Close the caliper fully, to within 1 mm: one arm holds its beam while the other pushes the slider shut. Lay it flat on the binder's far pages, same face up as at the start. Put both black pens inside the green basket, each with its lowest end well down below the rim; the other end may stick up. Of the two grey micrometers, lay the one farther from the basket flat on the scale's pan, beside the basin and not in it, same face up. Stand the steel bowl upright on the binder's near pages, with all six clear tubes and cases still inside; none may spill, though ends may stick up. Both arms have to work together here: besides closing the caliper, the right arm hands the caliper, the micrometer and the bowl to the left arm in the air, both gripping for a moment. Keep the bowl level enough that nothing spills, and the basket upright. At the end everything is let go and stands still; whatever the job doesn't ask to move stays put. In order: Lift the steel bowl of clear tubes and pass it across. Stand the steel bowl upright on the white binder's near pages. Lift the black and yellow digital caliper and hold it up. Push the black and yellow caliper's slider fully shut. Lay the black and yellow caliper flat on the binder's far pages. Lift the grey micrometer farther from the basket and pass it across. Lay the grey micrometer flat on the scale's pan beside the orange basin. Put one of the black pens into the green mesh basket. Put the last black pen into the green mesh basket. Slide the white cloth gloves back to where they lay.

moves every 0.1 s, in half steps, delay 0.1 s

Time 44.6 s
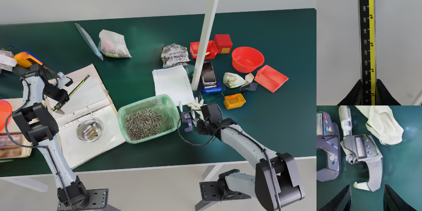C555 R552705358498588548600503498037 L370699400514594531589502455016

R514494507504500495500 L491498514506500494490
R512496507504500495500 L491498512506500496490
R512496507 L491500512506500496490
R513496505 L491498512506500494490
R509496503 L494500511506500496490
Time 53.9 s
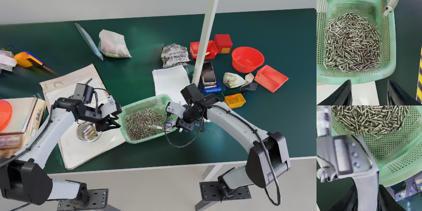C555 R517688353460591514532499595025 L453676349563576518533496406042

R438456488503460516490 L561478456509508488500
R447458489503468516490 L539484469505504491500
R451460489502472518490 L528486476505500491500
R455460490502474518490 L526484480507500492500
R455460490500476517490 L527484478507502492500
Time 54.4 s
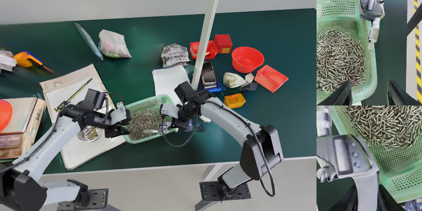C555 R511687352458591506514500599025 L465674341567573514524497403042

R457460491501478515490 L521484482507500492500
R459460489501482515490 L515486488506498494500
R461460490500484517490 L512486491506498494500
R463462491498486516490 L509486493508498495500
R463462491498486516490 L508488495508496495500
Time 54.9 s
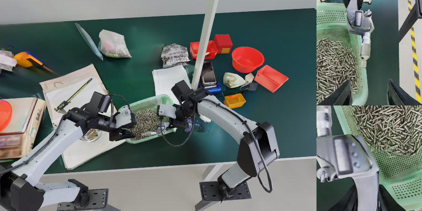C555 R509687352458591503505499600025 L470673337570571511519497402042

R464462489498486516490 L506488494508496495500
R464462489498486516490 L506488496508496495500
R467462490498488516490 L500488500508496496500
R469462491498490516490 L497488503508494496500
R471462492498492516490 L494488504508494496500
